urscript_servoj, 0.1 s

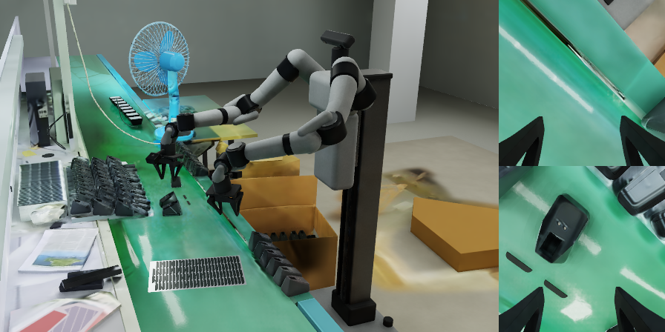R joints -37 19 -26 -76 -40 69 -81, 563 -231 94, 8 9 -99, 66 -75 -2, 53. L joints -50 41 -58 -87 -17 -11 -82, 440 128 88, -22 -9 -97, -71 70 10, 58. Camera 931 1626 822, -33 -88 -34, -94 35 0
servoj([-0.6459, 0.3324, -0.4515, -1.3224, -0.6894, 1.2033, -1.4080]) # right
rq_move(105) # right
servoj([-0.8754, 0.7153, -1.0178, -1.5133, -0.3011, -0.1968, -1.4231]) # left
rq_move(91) # left

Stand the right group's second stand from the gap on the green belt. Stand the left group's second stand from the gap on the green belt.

servoj([-0.6094, 0.4738, -0.4746, -1.4307, -0.6483, 1.0405, -1.4550]) # right
rq_move(99) # right
servoj([-0.8827, 0.7532, -1.0245, -1.5002, -0.3548, -0.3875, -1.4472]) # left
rq_move(87) # left
